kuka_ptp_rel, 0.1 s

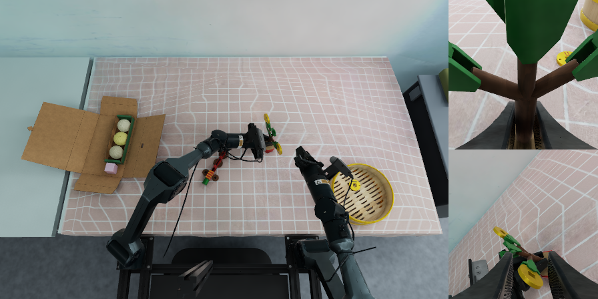R joints 2 50 -25 44 6 3, 294 -273 209, 89 11 -44, -25 -70 -67, 27. L joints -39 141 -102 83 -38 -62, 397 -196 53, 14 -91 -40, -99 -15 -1, 13. Camera 6 -21 1016, 35 0 -94, 0 -100 0

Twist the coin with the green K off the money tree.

R: PTP_REL {A1 1.07, A2 4.38, A3 -5.54, A4 -3.54, A5 4.70, A6 -3.17}
R: GRIP(28.4)
L: GRIP(0.0)
